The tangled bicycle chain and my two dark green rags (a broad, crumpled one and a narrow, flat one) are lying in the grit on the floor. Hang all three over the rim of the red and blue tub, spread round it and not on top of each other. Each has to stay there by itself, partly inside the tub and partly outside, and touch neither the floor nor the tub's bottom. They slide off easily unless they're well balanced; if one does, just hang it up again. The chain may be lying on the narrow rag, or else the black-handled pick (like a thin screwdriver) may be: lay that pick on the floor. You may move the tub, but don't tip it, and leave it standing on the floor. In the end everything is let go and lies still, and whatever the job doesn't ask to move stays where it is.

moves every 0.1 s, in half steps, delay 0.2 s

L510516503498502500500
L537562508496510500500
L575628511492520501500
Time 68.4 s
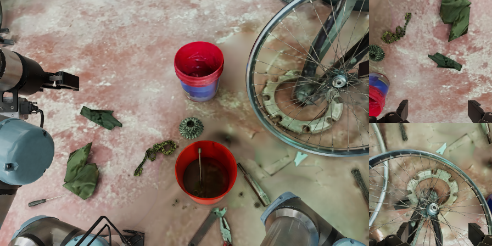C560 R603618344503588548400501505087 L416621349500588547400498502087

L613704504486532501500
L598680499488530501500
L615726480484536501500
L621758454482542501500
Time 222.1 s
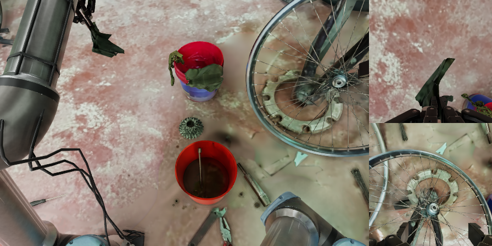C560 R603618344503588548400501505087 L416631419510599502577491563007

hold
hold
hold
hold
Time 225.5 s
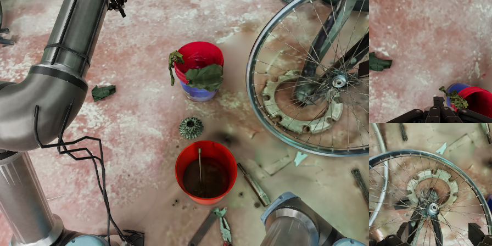C560 R603618344503588548400501505087 L444632433516599506590483541000

L766524550515560487500
L703520532511546489500
L736524520513552489500
L721524511511548489500
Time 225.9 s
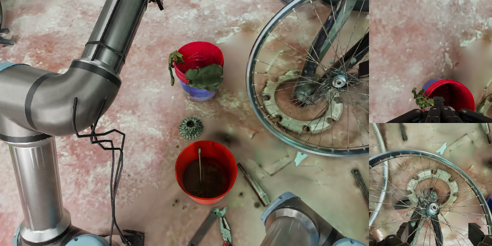C560 R603618344503588548400501505087 L477634442523597507596476515000

L683520506509540491500
L628516501508528493500
L574510499504516496500
L538508499502508498500
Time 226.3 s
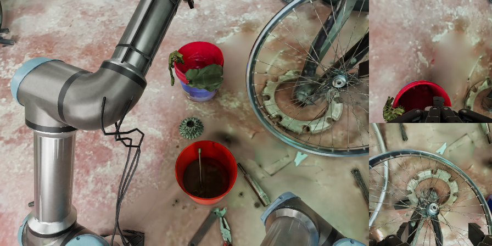C560 R603618344503588548400501505087 L501637444529596507596472495000

L518506501
L510504501
L506504500
hold
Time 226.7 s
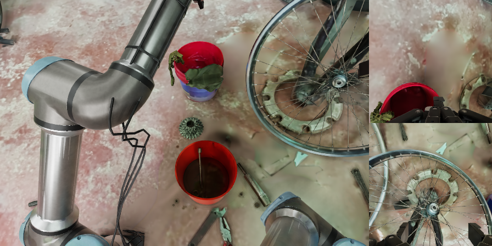C560 R603618344503588548400501505087 L508637444530595507595471490000

hold
hold
hold
hold
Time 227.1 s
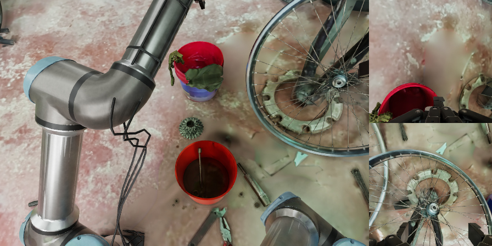C560 R603618344503588548400501505087 L509638444530595507595470490000

hold
L496498500
L498496500
L498496500
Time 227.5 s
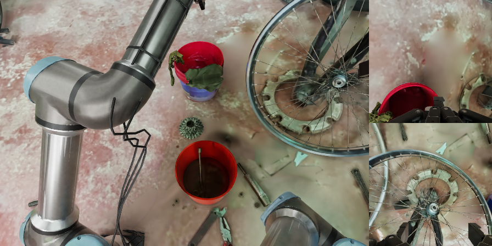C560 R603618344503588548400501505087 L508638443530595507595471490000

L498496500
L498496500
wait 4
L490502497500496500540
L478502494498494502540
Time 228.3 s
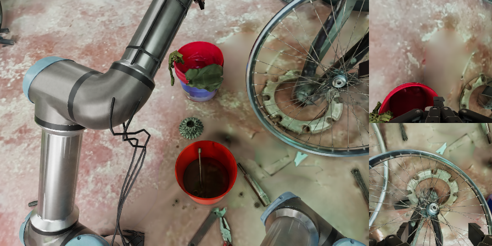C560 R603618344503588548400501505087 L508638443530595507595471490000

L467506490498490502540
L459508487496488504540
L457508487496488504533
L455508485496486504520
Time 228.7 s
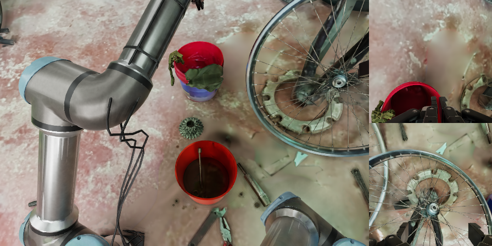C560 R603618344503588548400501505087 L506638443530595507595471492014

L453508485496486504506
L457508487498488504500
L457508487498488504500
L457508487498488504500
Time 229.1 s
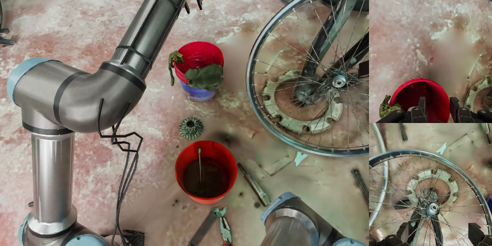C560 R603618344503588548400501505087 L501638441527596507596473498040

L457508485496488504500
L455508485496488504500
L455508485496486504500
L453508485496486504500
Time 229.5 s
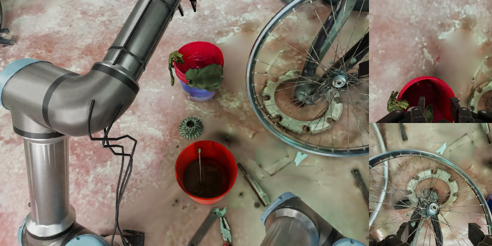C560 R603618344503588548400501505087 L495639439525596508597474503041

L453508485496486504500
L457508487496488502500
L457508485496488502500
L457508485496488502500
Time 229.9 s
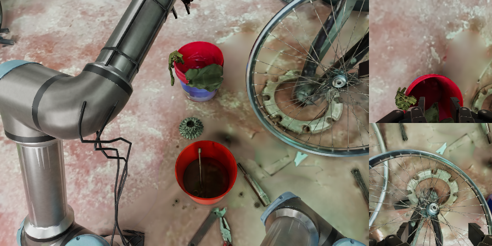C560 R603618344503588548400501505087 L490640438523597508597476508041

L455510485498488504500
L455510485498488504500
L455510485498486504500
L453510485496486504500
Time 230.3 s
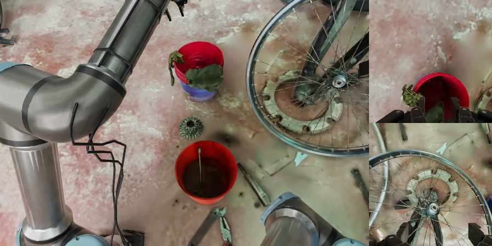C560 R603618344503588548400501505087 L485640436522597508596477514041

L453508485496486504500
L457508485496488504500
L459510485496488504500
L459512483496488504500
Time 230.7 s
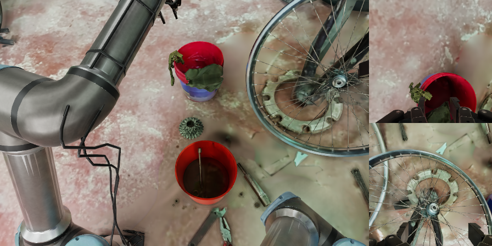C560 R603618344503588548400501505087 L479641434520598508596479519041

L457514483496488504500
L457514483496486504500
L455514483496486504500
L455514483496486504500
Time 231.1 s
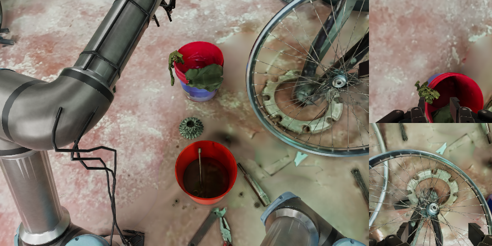C560 R603618344503588548400501505087 L474642432518598507595481524041

L455514483496486504500
L459514485498488502500
L461516483498488502500
L461516483498488504500
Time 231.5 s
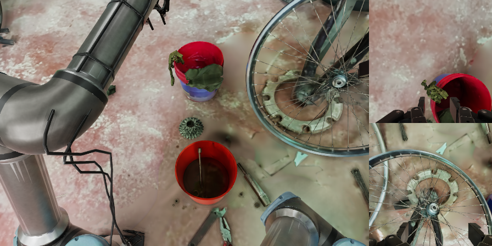C560 R603618344503588548400501505087 L468643430515599507594483530041

L461518481496488504500
L459520481496486504500
L459520481496486504500
L457522481496486504500
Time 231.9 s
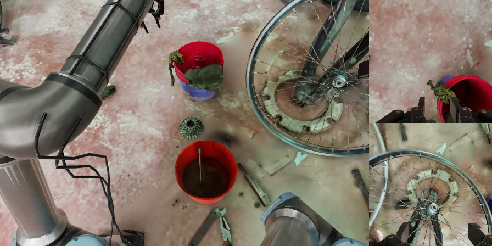C560 R603618344503588548400501505087 L464645428514599507593485535041

L457522481496486504500
L463520482496488504500
L463520480496488504500
L463522480496488504500
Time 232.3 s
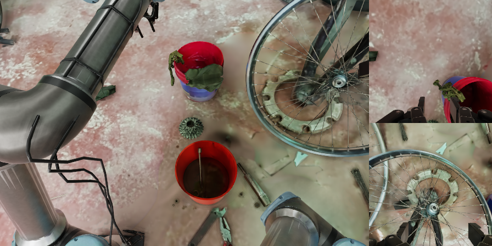C560 R603618344503588548400501505087 L459647426512599506591487540041

L463522480496488504500
L462524478498486504500
L460524479498486504500
L460526479498486504500
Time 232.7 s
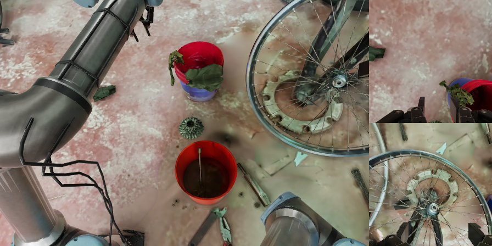C560 R603618344503588548400501505087 L454649424510599505589489545041

L460526479496486504500
L465524480496488502500
L465524480496488502500
L465524480496488502500
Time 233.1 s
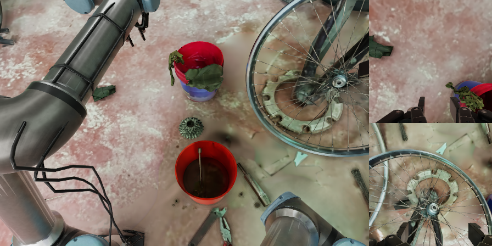C560 R603618344503588548400501505087 L449652421508600505586491550041

L463524480496488504500
L462524478496488504500
L462524478496488504500
L460524479496486504500
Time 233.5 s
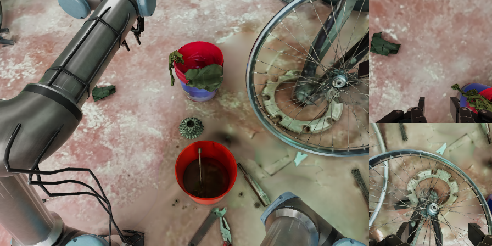C560 R603618344503588548400501505087 L445655419506600504584493554041

L462524478498486504500
L465524480498488504500
L467522482498488504500
L469522482498490502500
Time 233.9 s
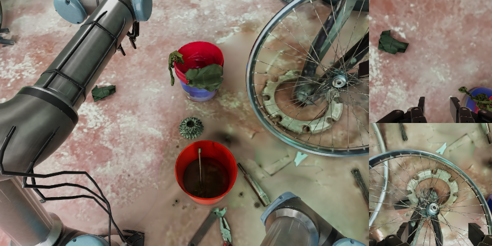C560 R603618344503588548400501505087 L440657416504600503581495559041

L471520484498490502500
L473518486498492502500
L477516488498492502500
L479516487498492502500
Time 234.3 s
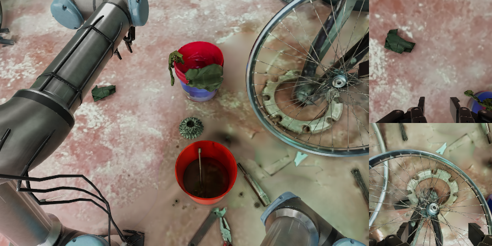C560 R603618344503588548400501505087 L437659414503600502578496562041

L481514489498492502500
L483514489498494502500
L483512491498494502500
L485512491
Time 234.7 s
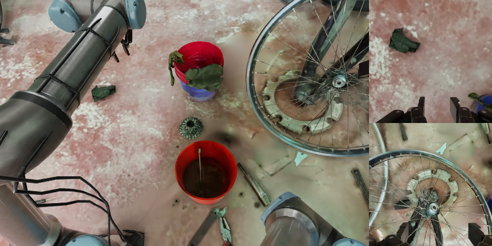C560 R603618344503588548400501505087 L434661413502600502576497565041

L487510493
L487510493498496502500
L490508495
L490508495
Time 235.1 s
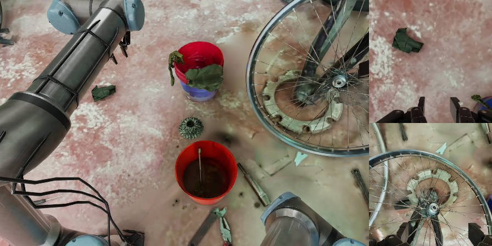C560 R603618344503588548400501505087 L432662412501600501575498566041

L492508495
L492508495498496500500
L494508494
L494508494
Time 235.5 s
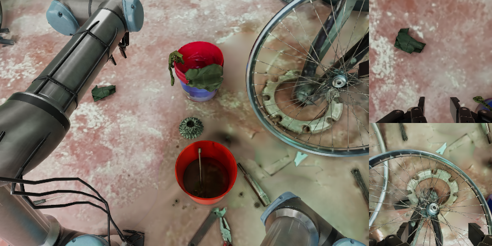C560 R603618344503588548400501505087 L431663411501600501574499567041

L494506494
L494506494
L494506496500498500500
L494506496
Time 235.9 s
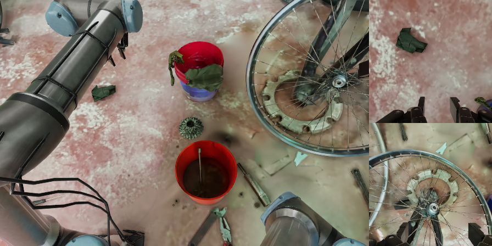C560 R603618344503588548400501505087 L430663411500600500573499568041

L494508496498496500500
L494508496
L496506496
L498506496
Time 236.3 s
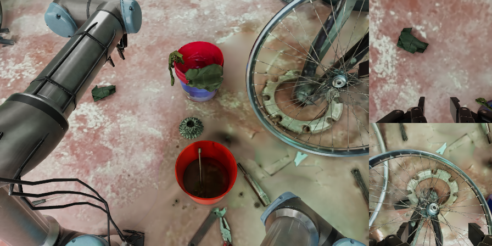C560 R603618344503588548400501505087 L429663410501600500573499568041

L498506496
L500506498
L500506498
L500504498
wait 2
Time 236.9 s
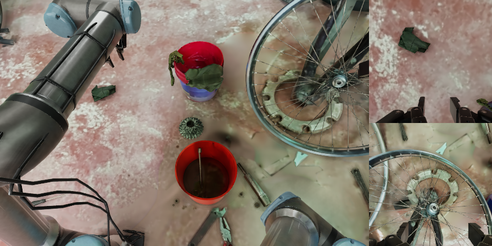C560 R603618344503588548400501505087 L429664410500600500572500569041

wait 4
L494506506502494502500
L477526518500478502500
L450556535500456502500
L419588552500430500500
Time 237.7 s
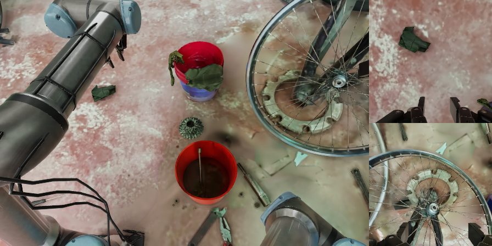C560 R603618344503588548400501505087 L429665410500600500572500570041

L390618564500408500500
L368640569502394500500
L356652566502386500500
L356652558502388500500
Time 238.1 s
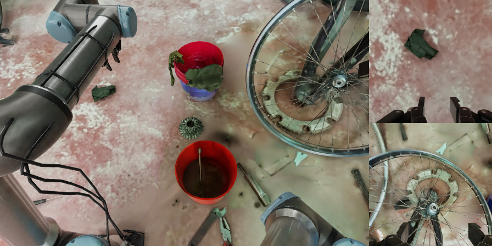C560 R603618344503588548400501505087 L420674415500600499552501586041

L369636545500400500500
L396608531500422500500
L431570519500448500500
L459540511500470500500
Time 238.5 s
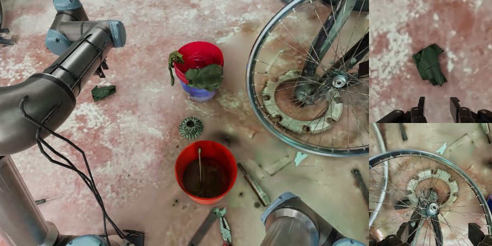C560 R603618344503588548400501505087 L404692422500600500509500600041

L478520505500484500500
L490508505500492500500
L496504502
hold
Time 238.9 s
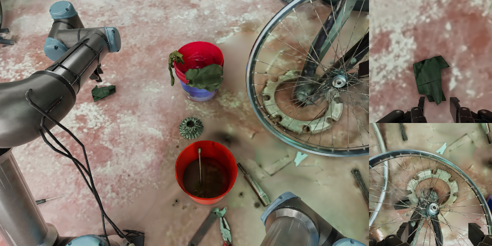C560 R603618344503588548400501505087 L397699424500600500492500600041

hold
hold
hold
L498536504
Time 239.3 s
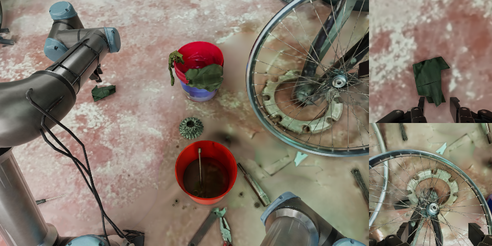C560 R603618344503588548400501505087 L397699424500600500490500600041

L496606502
L496642500
L496626496
L498590496
L498552496
L500528496
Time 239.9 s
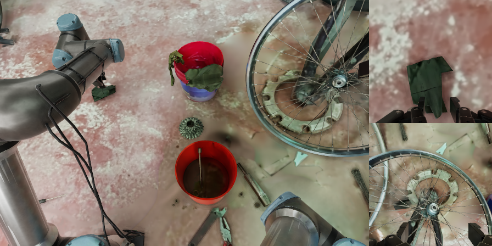C560 R603618344503588548400501505087 L396712425500600500490500600041

L500514496
L500508496
L500504498
hold
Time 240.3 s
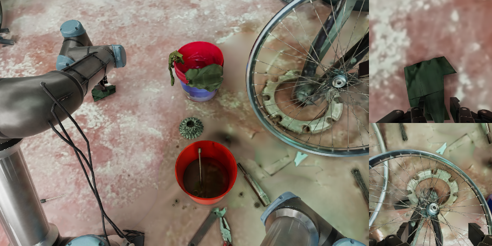C560 R603618344503588548400501505087 L396716425500600500490500600041

hold
hold
hold
hold
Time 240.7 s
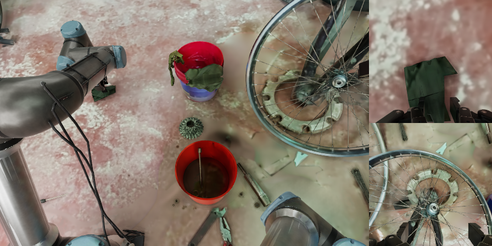C560 R603618344503588548400501505087 L396717424500600500491500600041

hold
hold
hold
hold
L500500500
hold
hold
hold
hold
L500500500
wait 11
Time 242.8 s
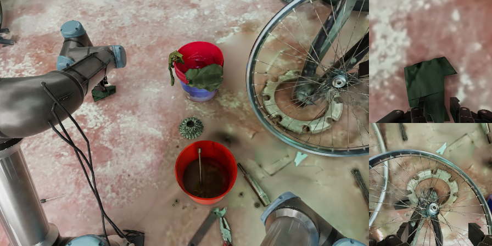C560 R603618344503588548400501505087 L396717424500600500491500600041

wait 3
L500502500
L500504500
L500506500
L500508500
L500512498
L500512498
L500514498
L500514498
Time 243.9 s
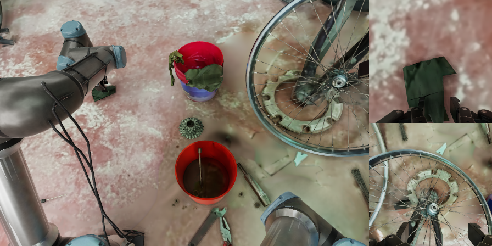C560 R603618344503588548400501505087 L396717425500600500491500600041

L500514498
L500500500
L500500500
L500496500
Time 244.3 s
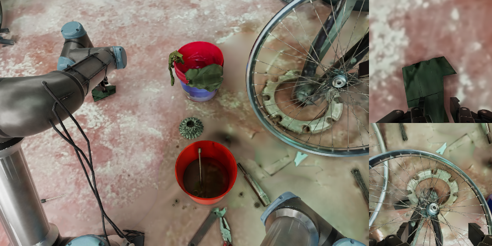C560 R603618344503588548400501505087 L396718425500600500491500600041

hold
hold
hold
hold
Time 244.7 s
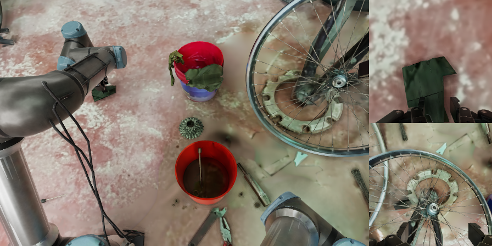C560 R603618344503588548400501505087 L396718425500600500491500600041

hold
hold
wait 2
L500502500502500500460
L500502500502500500460
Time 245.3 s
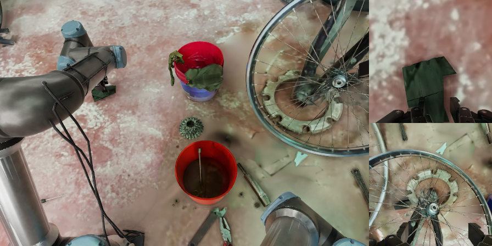C560 R603618344503588548400501505087 L396718425500600500491500600041

L500502500502500500460
hold
L500500500500500500466
L500500498500500500480
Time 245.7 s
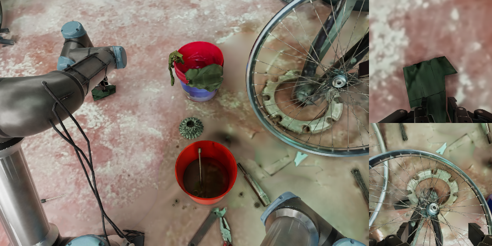C560 R603618344503588548400501505087 L396718425500600500491500600027

L500500498498500500488
L500500498498500500490
L500500498498500500490
L500500498500500500490
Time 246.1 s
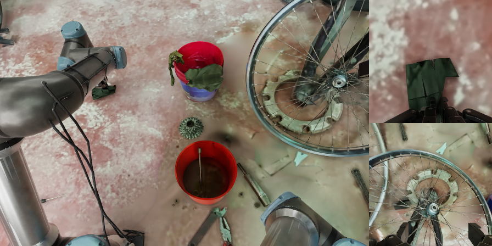C560 R603618344503588548400501505087 L396718425500600501491499600010

hold
hold
hold
hold
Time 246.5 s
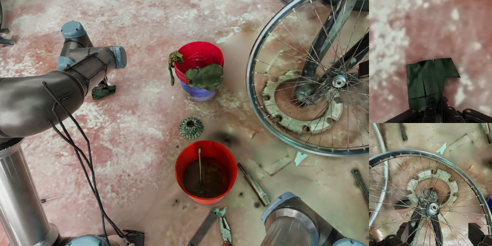C560 R603618344503588548400501505087 L396718425500600500491500600010

hold
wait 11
L496486498
L492474499
L488460497
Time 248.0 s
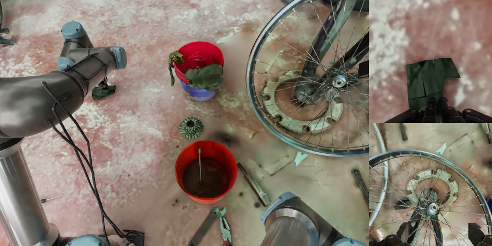C560 R603618344503588548400501505087 L396718425500600500491500600010

L486450497
L484444497
L484442497
L488454499
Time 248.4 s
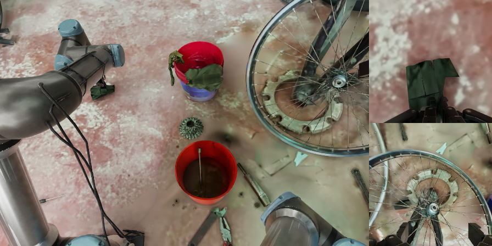C560 R603618344503588548400501505087 L395714424500600500491500600010

L492466501
L494478500
L498486502
L498492502
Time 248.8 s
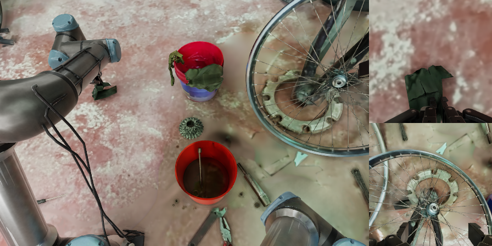C560 R603618344503588548400501505087 L393709424500600500491500600010

hold
hold
hold
L502504500
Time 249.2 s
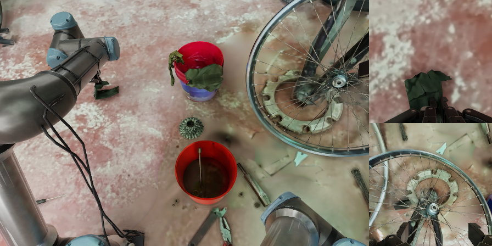C560 R603618344503588548400501505087 L393707424500600500491500600010

L502504500
L502504500
L502504498
L500504498
L500504498
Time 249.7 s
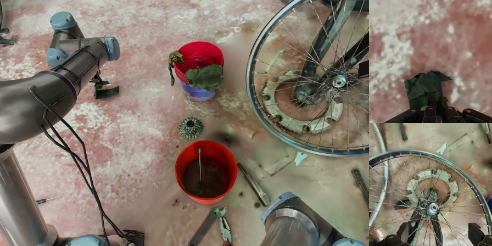C560 R603618344503588548400501505087 L393707424500600501491499600010

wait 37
L500468502
L500436502
L500406502
L500384504
L502374504
L502370504
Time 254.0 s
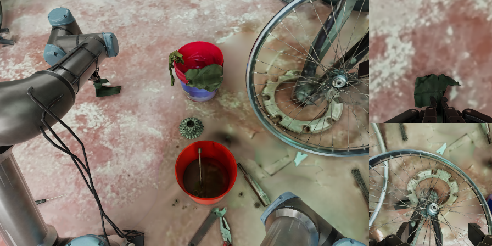C560 R603618344503588548400501505087 L393702424500600500491500600009

L508368505
L515370509
L529370514502496498490
L544372521504494498490
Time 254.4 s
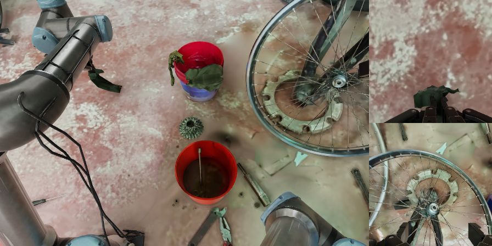C560 R603618344503588548400501505087 L393687425500600500491500600009

L562376530508486495490
L581382537510482493490
L595392544511476491490
L607400547511474489490
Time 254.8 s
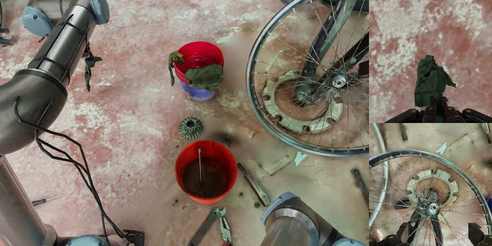C560 R603618344503588548400501505087 L398672427501600502488498599009

L616406550513474489490
L620410552513474489490
L622414554513474489490
L624416554513474489490
